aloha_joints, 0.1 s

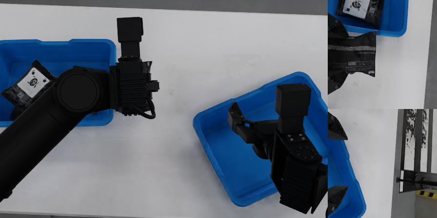R joints 0 -49 23 -129 -70 38 -46, 457 -193 184, 77 10 -63, 13 -99 -1, 83. L joints -37 17 -45 -85 97 41 77, 520 69 114, 44 5 -90, 12 -99 0, 56. Camera 134 -16 908, 39 2 -92, 5 -100 0
[-0.642, 0.302, -0.790, -1.485, 1.689, 0.719, 1.351, 0.53, 0.007, -0.852, 0.405, -2.255, -1.218, 0.657, -0.807, 0.79]

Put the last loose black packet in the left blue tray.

[-0.645, 0.331, -0.788, -1.495, 1.701, 0.739, 1.329, 0.14, 0.007, -0.852, 0.405, -2.255, -1.218, 0.657, -0.807, 0.79]
